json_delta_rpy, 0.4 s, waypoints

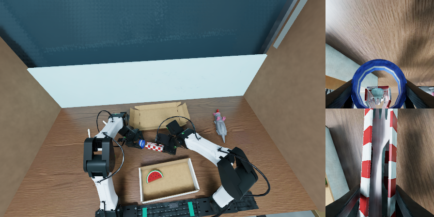R 293 -12 104, 14 49 -86, 95 -30 -1, 36. L 338 126 97, -20 -56 -80, 95 -30 -3, 52. Camera -45 9 872, 65 -4 -76, -8 -100 -2

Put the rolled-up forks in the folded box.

{"right": {"position": {"x": -0.9, "y": -0.1, "z": -0.4}, "rotation": {"roll": 0.0, "pitch": -0.2, "yaw": -0.2}, "grip": 0.00}, "left": {"position": {"x": -0.6, "y": -8.0, "z": 8.0}, "rotation": {"roll": -2.4, "pitch": 0.0, "yaw": 0.1}, "grip": 0.11}}
